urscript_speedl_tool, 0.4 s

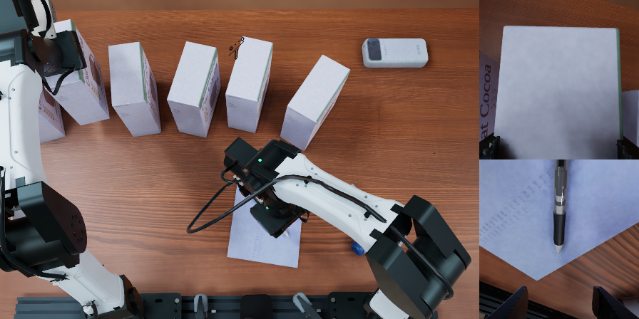R 86 828 140, 17 97 -19, 76 -1 65, 45. L -348 684 436, -13 84 53, 97 -1 26, 61. Camera 911, -1 95 31, 100 1 0

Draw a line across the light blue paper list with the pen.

speedl(in_tool([0.001, -0.001, 0.001, 0.00, -0.01, 0.00]), a=5) # right
rq_move(134) # right
speedl(in_tool([-0.001, -0.001, 0.000, 0.00, 0.00, 0.00]), a=5) # left
rq_move(200) # left
